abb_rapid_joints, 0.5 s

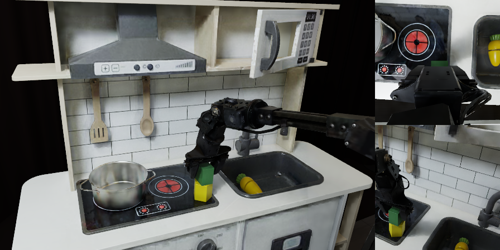R joints 13 -7 17 -8 59 16, 319 49 75, 37 -1 -93, -2 -100 0, 46. Camera -183 337 398, 84 -41 -36, -43 -90 3
MoveAbsJ [12.5,-6.8,17.2,-8.4,58.9,16.3], vmax, fine, tool0;
g_MoveTo 45.9;

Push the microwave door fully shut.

MoveAbsJ [12.1,-12.6,12.2,-8.5,67.3,15.1], vmax, fine, tool0;
g_MoveTo 46.8;
